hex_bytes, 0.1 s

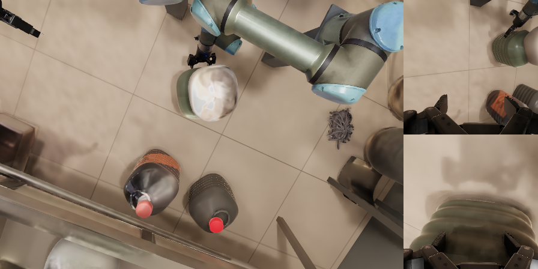R 54 1416 49, -13 81 -58, 97 21 7, 88. L -523 894 150, 29 89 -34, 83 -42 -38, 87. Camera 1531, 4 97 -22, 100 -5 0

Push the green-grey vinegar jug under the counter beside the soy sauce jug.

82B7EB7EE8038257FD000800800800800800800019
